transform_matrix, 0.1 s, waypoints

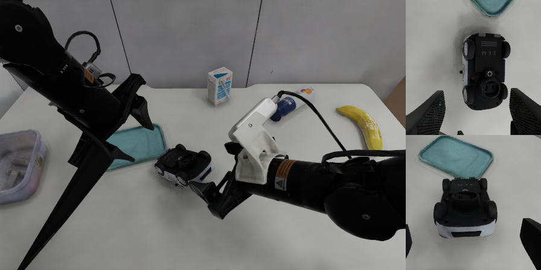R 223 -43 131, 54 63 -56, 76 -64 1, 99. L 256 96 167, 16 -34 -93, 84 -45 31, 60. Camera 3 -15 465, 66 -2 -75, -2 -100 1
right matrix: 0.354 0.765 0.538 0.223 0.428 -0.644 0.633 -0.043 0.831 0.006 -0.556 0.131; gripper: 0.099
left matrix: 0.520 0.838 0.164 0.256 0.827 -0.447 -0.342 0.096 -0.213 0.313 -0.926 0.167; gripper: 0.060

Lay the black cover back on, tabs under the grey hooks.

done
